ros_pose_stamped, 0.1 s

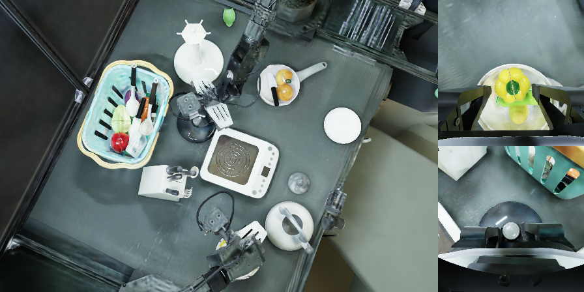R 104 -45 36, 34 45 -82, 79 -61 0, 24. L -117 231 61, 22 1 -98, -39 -92 -10, 55. Camera -101 236 1280, 10 -19 -98, -91 -40 -1
right_pose: {position: {x: 0.1042, y: -0.0449, z: 0.0363}, orientation: {x: -0.856, y: -0.422, z: -0.267, w: 0.133}}
right_gripper: {position: 0.0245}
left_pose: {position: {x: -0.1166, y: 0.2315, z: 0.0613}, orientation: {x: -0.973, y: 0.203, z: -0.107, w: 0.029}}
left_gripper: {position: 0.0547}

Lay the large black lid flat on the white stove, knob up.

right_pose: {position: {x: 0.1141, y: -0.0497, z: 0.0636}, orientation: {x: -0.856, y: -0.421, z: -0.267, w: 0.135}}
right_gripper: {position: 0.0000}
left_pose: {position: {x: -0.1162, y: 0.2294, z: 0.1067}, orientation: {x: -0.976, y: 0.191, z: -0.106, w: 0.023}}
left_gripper: {position: 0.0554}
